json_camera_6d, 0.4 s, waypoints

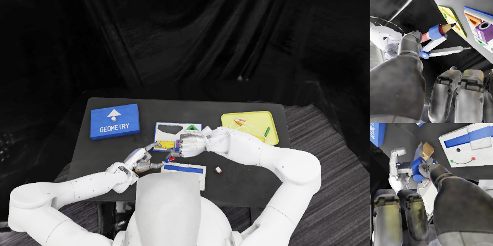R -39 122 1001, -58 6 81, 81 6 58, 13, tips -41 -86 195, -40 -105 195, -22 -77 99, -3 -78 93, 16 -85 82. L -120 163 1046, 90 11 42, -14 -85 51, 81, tips -60 48 200, -62 143 198, -28 75 100, -8 77 94, 9 86 86. Camera 1154, 0 -43 -90
{"right": {"position": [-0.039, 0.122, 1.001], "rotation": [0.011, -0.996, 0.084, 0.813, 0.058, 0.579], "gripper": 0.013, "thumb": [-0.041, -0.086, 0.195], "index": [-0.040, -0.105, 0.195], "middle": [-0.022, -0.077, 0.099], "ring": [-0.003, -0.078, 0.093], "little": [0.016, -0.085, 0.082]}, "left": {"position": [-0.120, 0.163, 1.046], "rotation": [-0.414, 0.517, 0.749, -0.137, -0.849, 0.510], "gripper": 0.081, "thumb": [-0.060, 0.048, 0.200], "index": [-0.062, 0.143, 0.198], "middle": [-0.028, 0.075, 0.100], "ring": [-0.008, 0.077, 0.094], "little": [0.009, 0.086, 0.086]}}

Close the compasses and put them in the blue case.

{"right": {"position": [-0.040, 0.121, 1.000], "rotation": [0.015, -0.996, 0.085, 0.808, 0.062, 0.586], "gripper": 0.000, "thumb": [-0.041, -0.085, 0.195], "index": [-0.040, -0.105, 0.195], "middle": [-0.022, -0.077, 0.099], "ring": [-0.003, -0.078, 0.093], "little": [0.016, -0.085, 0.082]}, "left": {"position": [-0.120, 0.163, 1.047], "rotation": [-0.416, 0.517, 0.748, -0.137, -0.849, 0.511], "gripper": 0.083, "thumb": [-0.060, 0.049, 0.200], "index": [-0.062, 0.142, 0.198], "middle": [-0.028, 0.075, 0.100], "ring": [-0.008, 0.077, 0.094], "little": [0.009, 0.086, 0.086]}}
